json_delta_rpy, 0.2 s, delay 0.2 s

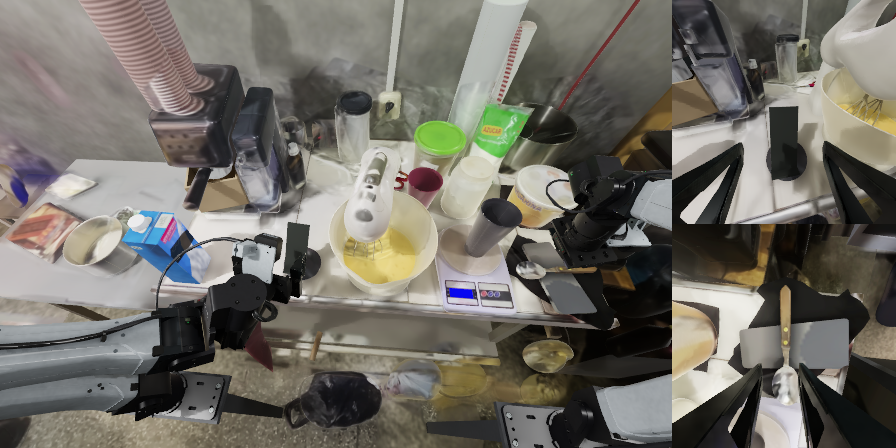R 316 -437 83, 12 -30 -95, -99 -12 -9, 41. L 248 164 144, 94 -18 -30, -19 -98 -2, 85. Camera -19 9 626, 58 9 -81, 9 -100 -4

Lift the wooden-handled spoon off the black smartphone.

{"right": {"position": {"x": -0.6, "y": 0.0, "z": 0.1}}, "left": {"grip": 0.87}}
